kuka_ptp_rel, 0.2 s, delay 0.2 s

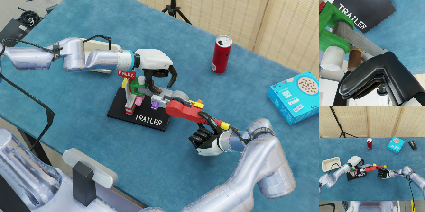R joints 67 -85 9 -50 -3 -38 84, 469 -53 117, 72 69 6, -1 9 -100, 31, tips -24 93 114, -43 117 139, -31 76 72, -48 78 65, -63 79 55. L joints -41 -91 -57 -85 145 -16 -52, 472 80 156, -28 -57 -77, 90 -43 0, 33, tips 10 93 117, 31 119 140, 28 79 84, 44 75 72, 59 76 62. Camera -125 -304 1135, 46 31 -83, 55 -83 0

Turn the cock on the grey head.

R: GRIP(0.0)
L: PTP_REL {A1 -0.03, A2 0.12, A3 0.13, A4 0.17, A5 -0.20, A6 0.33, A7 0.09}
L: GRIP(30.5)
